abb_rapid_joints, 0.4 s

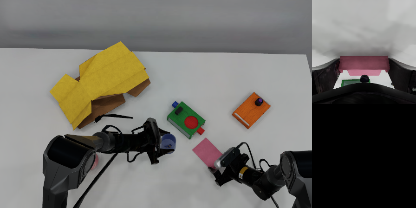R joints 0 124 -21 -33 -45 -6, 280 -192 19, 48 42 -77, -67 75 0, 74. L joints -23 130 -57 71 -48 -25, 332 -2 84, 19 -84 -51, 97 22 -1, 55. Camera 37 43 1065, 41 0 -91, 2 -100 1
T_ROB_R: MoveAbsJ [-0.4,124.4,-20.8,-33.1,-45.4,-5.5], vmax, fine, tool0;
T_ROB_R: g_MoveTo 73.7;
T_ROB_L: MoveAbsJ [-23.0,130.1,-56.6,71.3,-47.8,-25.5], vmax, fine, tool0;
T_ROB_L: g_MoveTo 54.9;

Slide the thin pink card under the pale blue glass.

T_ROB_R: g_MoveTo 32.9;
T_ROB_L: MoveAbsJ [-23.0,130.4,-57.0,70.6,-48.0,-25.3], vmax, fine, tool0;
T_ROB_L: g_MoveTo 13.5;
